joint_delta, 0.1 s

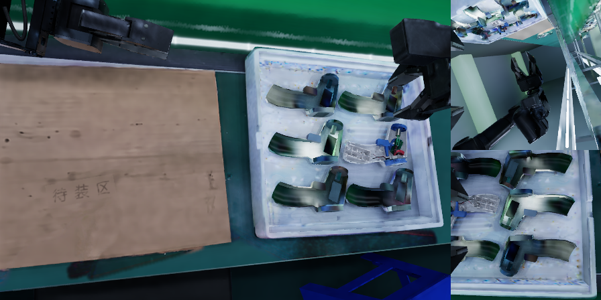R joints -86 -70 99 -137 -7 71 72, 337 -294 199, -7 -4 -100, 100 -8 -6, 49. L joints 120 133 94 -76 99 43 -72, 383 90 216, -24 -96 11, -30 18 94, 60. Camera 154 201 697, 18 -35 -92, -7 -94 34

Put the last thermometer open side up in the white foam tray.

R439394522466552435579499 L500500500500500500500501
